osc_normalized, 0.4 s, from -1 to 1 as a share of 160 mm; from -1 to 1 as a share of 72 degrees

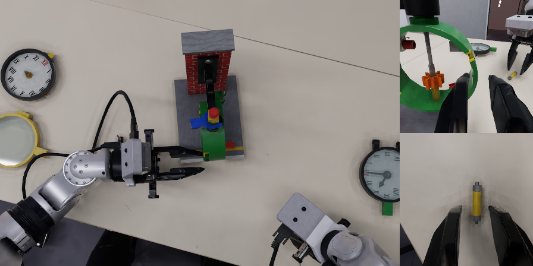R 179 -191 24, 18 34 -92, 87 -49 -1, 27. L 250 -5 99, 23 -97 1, -97 -23 0, 18. Camera 142 -30 848, 20 4 -98, 18 -98 0

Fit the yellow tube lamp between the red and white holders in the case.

[0.011, 0.013, -0.046, 0.000, 0.000, 0.000, 0.35, 0.014, -0.057, -0.005, 0.003, -0.005, 0.009, 0.63]
